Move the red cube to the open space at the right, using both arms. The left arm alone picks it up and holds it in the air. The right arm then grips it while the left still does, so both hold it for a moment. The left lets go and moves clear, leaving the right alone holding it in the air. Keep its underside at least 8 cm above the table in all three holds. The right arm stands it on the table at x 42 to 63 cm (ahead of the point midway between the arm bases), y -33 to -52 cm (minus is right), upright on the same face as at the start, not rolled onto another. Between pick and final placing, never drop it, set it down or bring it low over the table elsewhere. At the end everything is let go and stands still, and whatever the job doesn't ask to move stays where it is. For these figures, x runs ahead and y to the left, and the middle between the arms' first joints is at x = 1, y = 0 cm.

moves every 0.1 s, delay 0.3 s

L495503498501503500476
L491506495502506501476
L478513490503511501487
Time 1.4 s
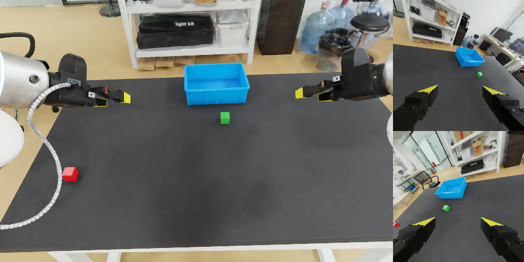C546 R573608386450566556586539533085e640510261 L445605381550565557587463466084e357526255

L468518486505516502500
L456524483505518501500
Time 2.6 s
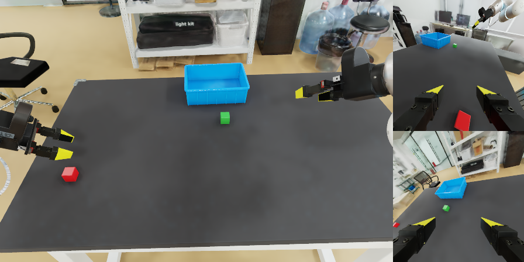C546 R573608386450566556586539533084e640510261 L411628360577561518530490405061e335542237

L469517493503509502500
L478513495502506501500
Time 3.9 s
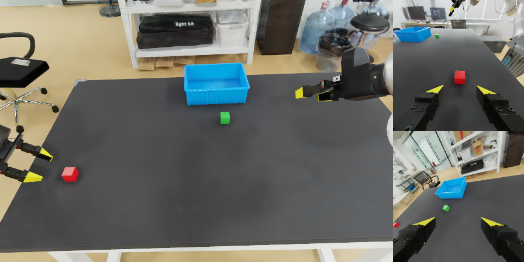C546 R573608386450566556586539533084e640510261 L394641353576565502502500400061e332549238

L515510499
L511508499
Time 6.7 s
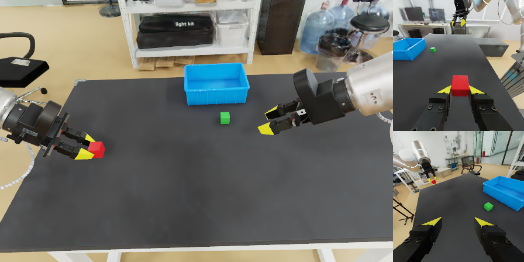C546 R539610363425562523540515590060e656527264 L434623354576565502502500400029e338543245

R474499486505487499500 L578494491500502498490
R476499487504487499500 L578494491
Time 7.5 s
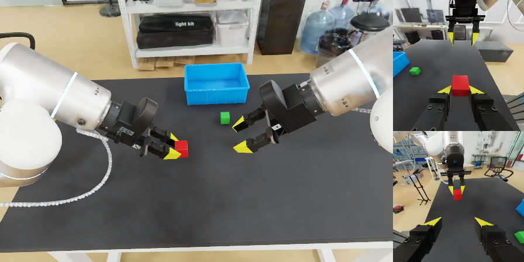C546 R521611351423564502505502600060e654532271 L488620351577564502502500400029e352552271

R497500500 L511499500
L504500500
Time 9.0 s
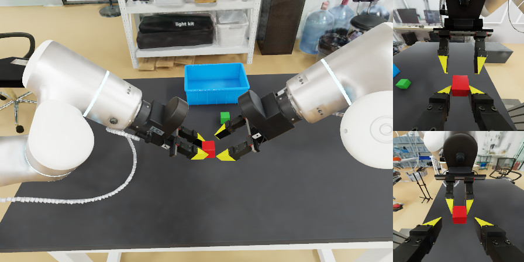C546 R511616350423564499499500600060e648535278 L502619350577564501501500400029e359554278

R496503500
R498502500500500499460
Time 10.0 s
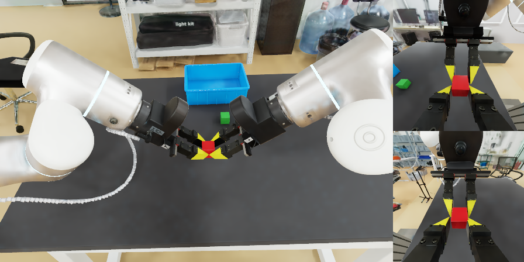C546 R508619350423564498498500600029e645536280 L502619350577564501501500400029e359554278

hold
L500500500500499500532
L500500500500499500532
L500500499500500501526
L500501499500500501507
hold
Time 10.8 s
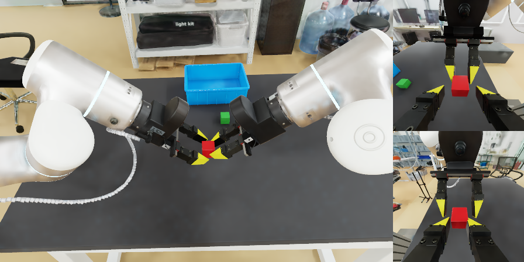C546 R508619350423564499498500600029e645536280 L502619349577564501501500400059e359553278

L495496500
L490492500
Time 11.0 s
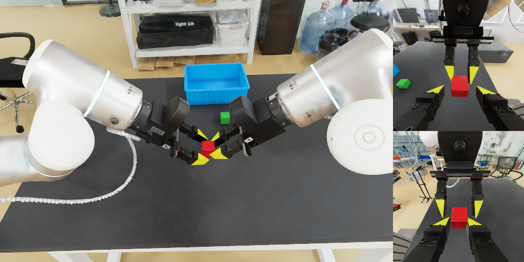C546 R508619350423564498498500600029e645536280 L502619349577564501501500400060e359553278

L477482500
L467475500
L457471503
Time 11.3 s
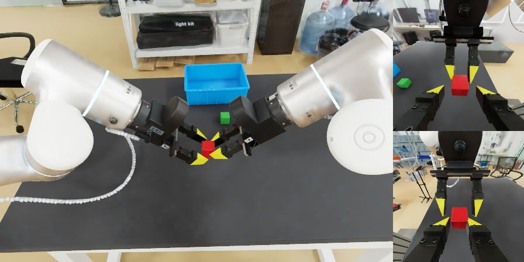C546 R508619350423564498498500600029e645536280 L501618349576564501501500400060e359552277

L452471503
R507500500 L456477503
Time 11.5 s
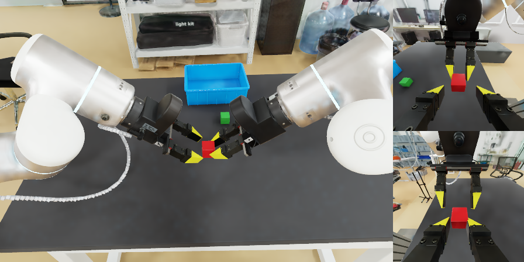C546 R508619350423564498498500600029e645536280 L497615349577564500501499400060e356550274

R514500500 L462482503
R531499500 L474489501
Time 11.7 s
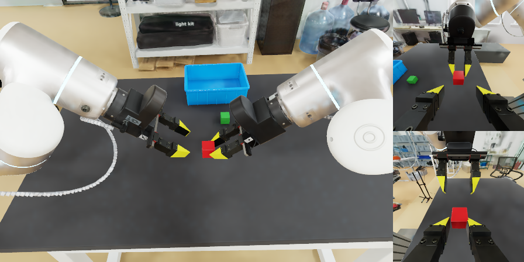C546 R508619350423564498498500600029e645536280 L489610349577564500500500400060e352546268

R544499500 L482493501
R559498502 L492497499
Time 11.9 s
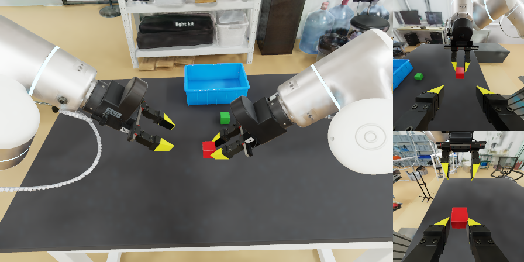C546 R509619350424564498498500600029e646536280 L481605349577564501501500400060e349542262

R568498502 L497499499
R572497503
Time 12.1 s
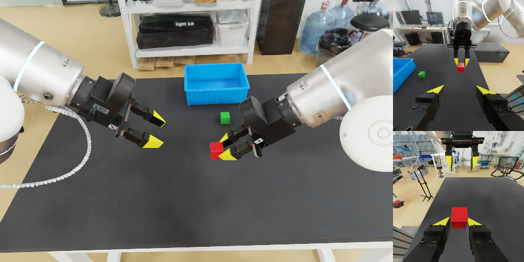C546 R515619349424565498497500600029e650536276 L477603350576564501502500400060e348540259

R572497503
R573496504
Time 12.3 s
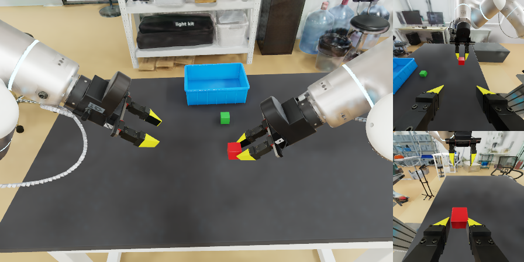C546 R527619349424565497496500600029e657536270 L475603350576565502502500400060e347540257

R574496506500503500490
R575496507500504500490
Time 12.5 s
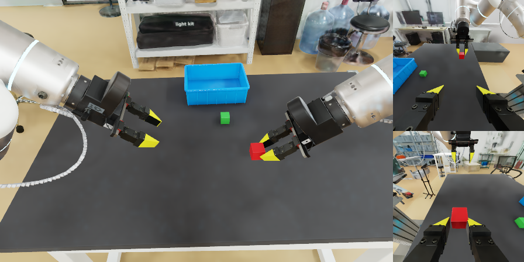C546 R540620348424565497496501600029e664535262 L475603350576565502502500400060e347540257

R574496506500503500490
R575498506
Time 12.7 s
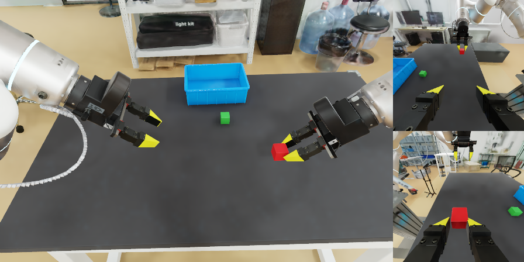C546 R554620348424564496496501600029e669535254 L475603349576564501502500400060e347540257

R575499507501503500490
R570516506500504500490
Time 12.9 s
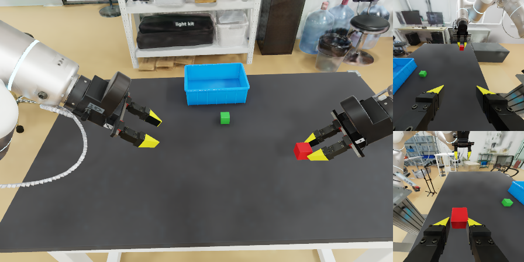C546 R567619348424564496496501600029e672533247 L475603349576564501502500400060e347540257

R564532505500504500490
R542546501
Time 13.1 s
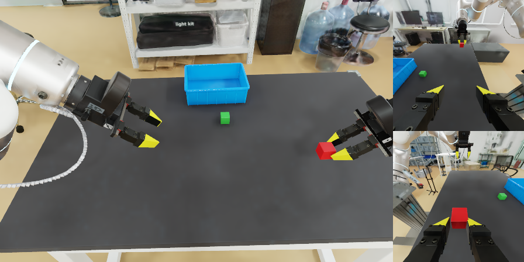C546 R581619348423564496495501600029e674532241 L475603349576564501502500400060e347540257

R524551501
R507544498
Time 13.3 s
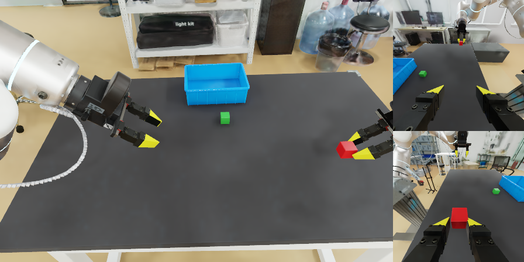C546 R593622349423564498497499600029e675532238 L475603349576564501502500400060e347540257

R502537498
R501526499
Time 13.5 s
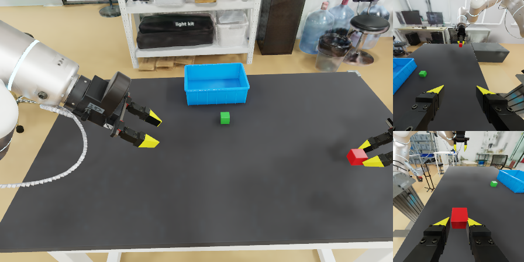C546 R601631350423564500499499600029e676534239 L475603349576564501502500400060e347540257

R500522497
R501516498
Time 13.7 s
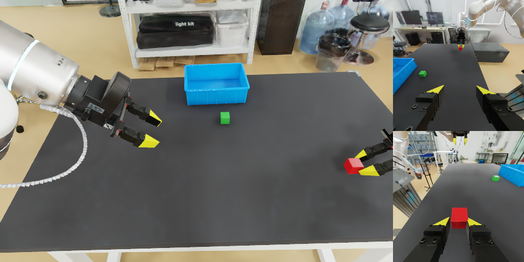C546 R602639350423564500499499600029e677537242 L475603349576564501502500400060e347540257

R500513498
R500510499
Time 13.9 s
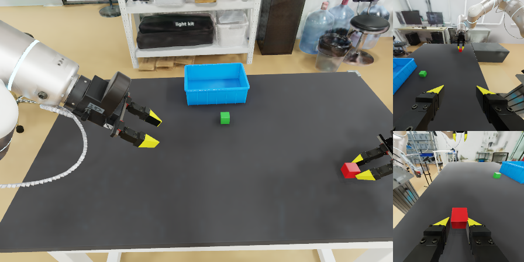C546 R602643350423564499499500600029e677539244 L475603349576564501502500400060e347540257

R500508499
R501506499
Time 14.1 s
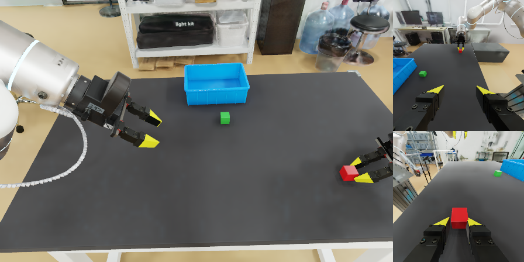C546 R602646350423564499499500600029e677540245 L475603349576564501502500400060e347540257

R501504499
R501502499
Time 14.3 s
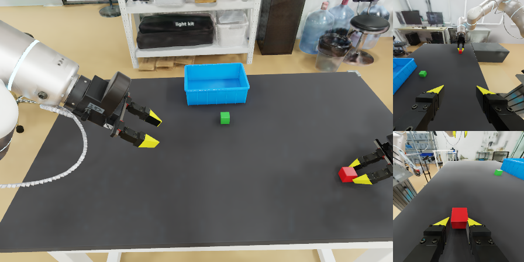C546 R602647350423564499499500600029e677540246 L475603349576564501502500400060e347540257

R501502499
R501502499
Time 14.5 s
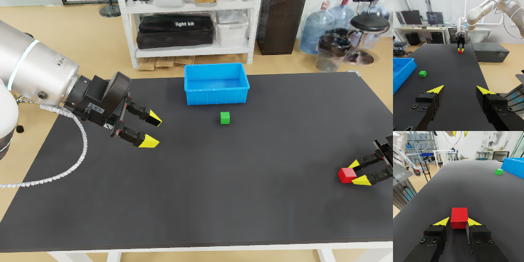C546 R602648350423564499499500600029e677540246 L475603349576564501502500400060e347540257

R501502499
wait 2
R500500500499500500531
R500500500499500500531
R500500501500500500526
R501499501500500500507
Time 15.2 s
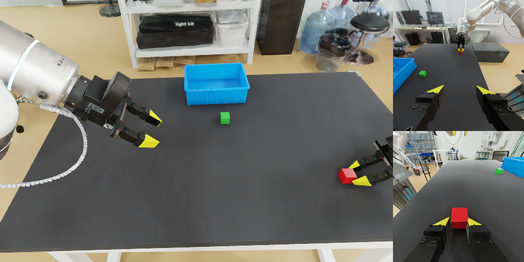C546 R602649350423564499499500600031e677541246 L475603349576564501502500400060e347540257

hold
hold
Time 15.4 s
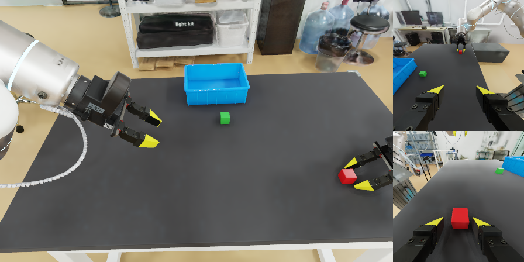C546 R602649349423564499499501600055e677541246 L475603349576564501502500400060e347540257

hold
R504494500
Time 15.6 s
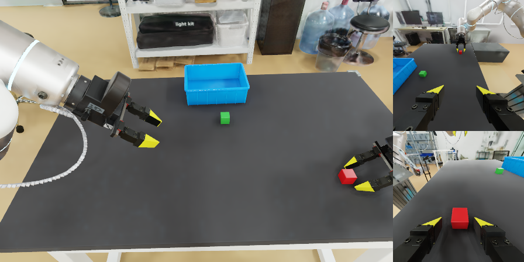C546 R602649349423564499499501600059e677541246 L475603349576564501502500400060e347540257

R508488500
R519474503
R526462503
R528459506
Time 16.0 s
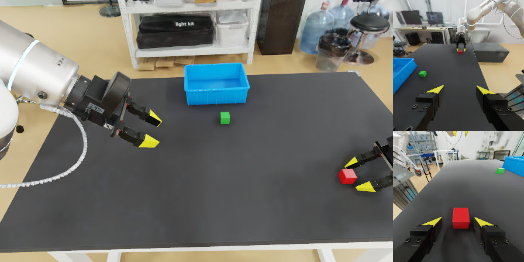C546 R603648349423564498498502600059e677540245 L475603349576564501502500400060e347540257

R526462506
R517474504
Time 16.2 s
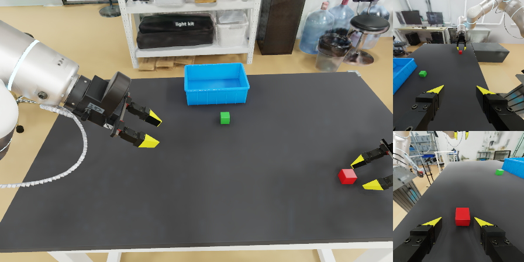C546 R606643348423564497498503600059e677538243 L475603349576564501502500400060e347540257

R512482504
R504491502
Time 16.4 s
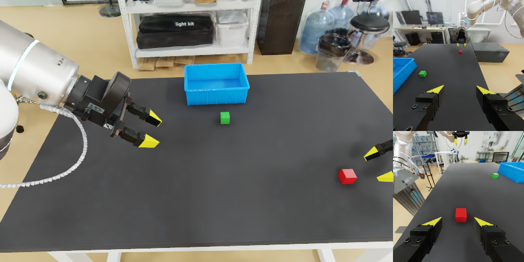C546 R611636349423564497498502600059e677535239 L475603349576564501502500400060e347540257

R501495501
R499497500
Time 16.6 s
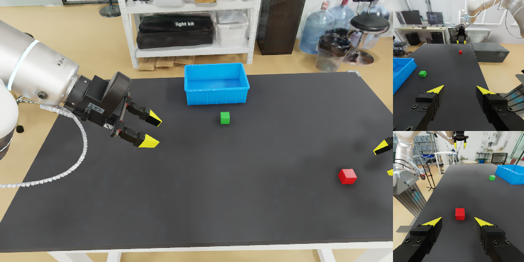C546 R615632349423564498499501600059e677534237 L475603349576564501502500400060e347540257

R499497500
R499498500
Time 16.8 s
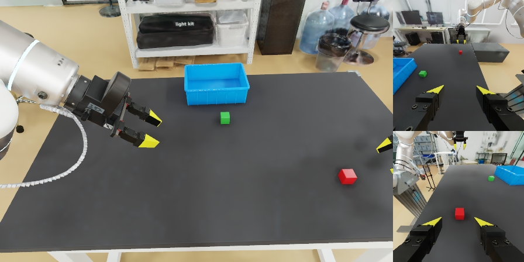C546 R616631350423564498499501600059e677533236 L475603349576564501502500400060e347540257

R499498500
R499498500
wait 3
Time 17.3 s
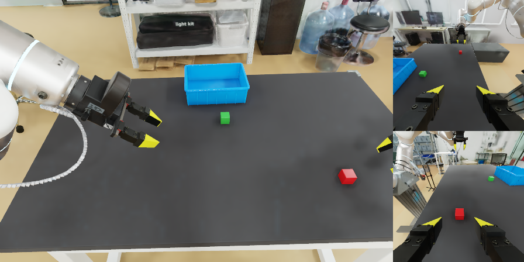C546 R616630350423564499499501600059e677533236 L475603349576564501502500400060e347540257

hold
hold
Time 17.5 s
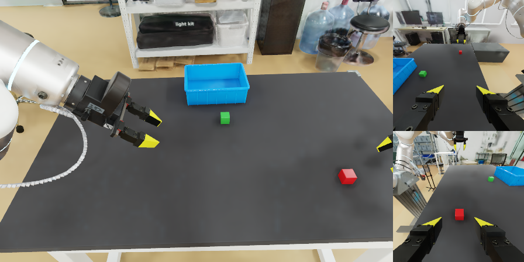C546 R616630350423564499499501600059e677533236 L475603349576564501502500400060e347540257

hold
hold
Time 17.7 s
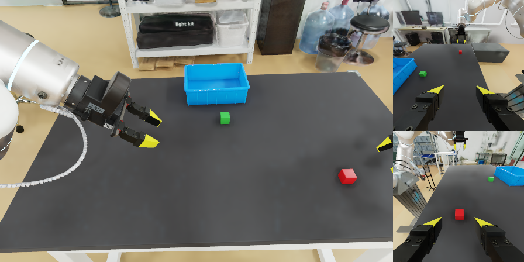C546 R616630350423564499499501600059e677533236 L475603349576564501502500400060e347540257

hold
hold
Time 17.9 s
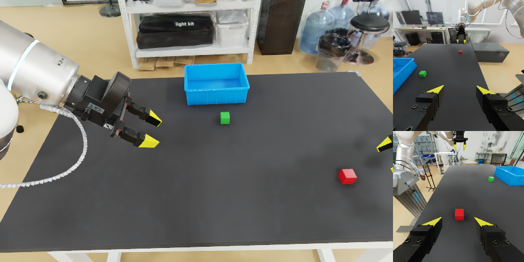C546 R616630350423564499499501600059e677533236 L475603349576564501502500400060e347540257

hold
hold
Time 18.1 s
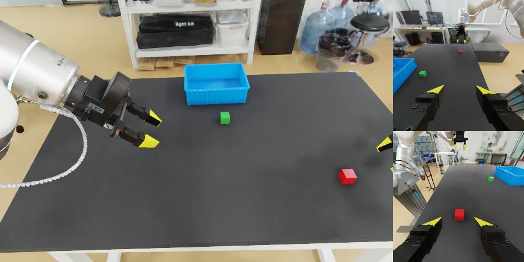C546 R616630350423564499499501600059e677533236 L475603349576564501502500400060e347540257

hold
hold
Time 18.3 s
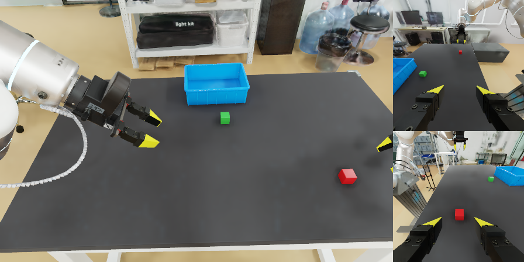C546 R616630350423564499499501600059e677533236 L475603349576564501502500400060e347540257

hold
hold
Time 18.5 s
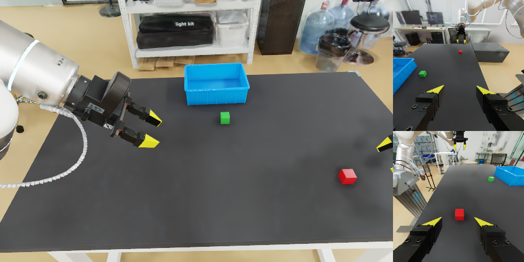C546 R615630350423564499499501600059e677533236 L475603349576564501502500400060e347540257

done
